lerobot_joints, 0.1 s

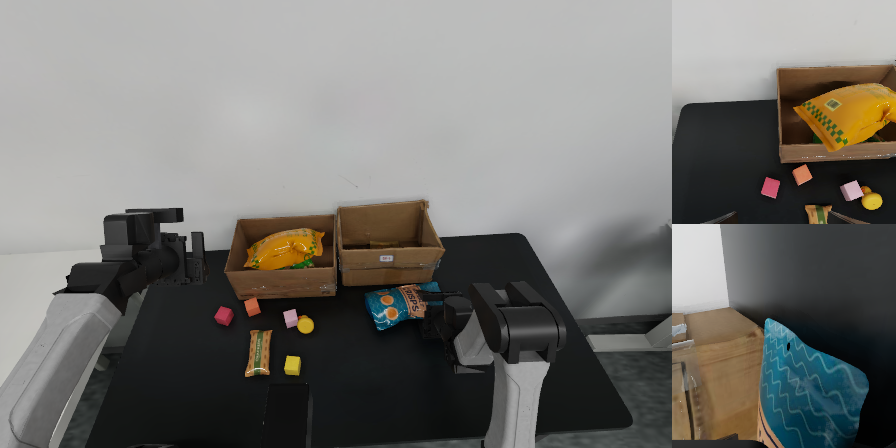R joints 3 123 32 59 -1 90, 424 -235 44, 85 5 -53, -53 -2 -85, 73. L joints 0 72 72 -40 0 0, 340 299 315, 76 -1 -65, 0 -100 1, 74. Camera -76 -43 887, 70 4 -72, 2 -100 -4
{"right_j1.pos": 2.5, "right_j2.pos": 122.7, "right_j3.pos": 32.1, "right_j4.pos": 58.7, "right_j5.pos": -0.5, "right_j6.pos": 89.9, "right_grip.pos": 99, "left_j1.pos": 0.0, "left_j2.pos": 72.1, "left_j3.pos": 71.6, "left_j4.pos": -40.1, "left_j5.pos": 0.3, "left_j6.pos": -0.4, "left_grip.pos": 100}

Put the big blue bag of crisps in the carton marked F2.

{"right_j1.pos": 2.5, "right_j2.pos": 123.0, "right_j3.pos": 32.9, "right_j4.pos": 58.1, "right_j5.pos": -0.4, "right_j6.pos": 90.0, "right_grip.pos": 99, "left_j1.pos": 0.0, "left_j2.pos": 72.1, "left_j3.pos": 71.6, "left_j4.pos": -40.1, "left_j5.pos": 0.3, "left_j6.pos": -0.4, "left_grip.pos": 100}
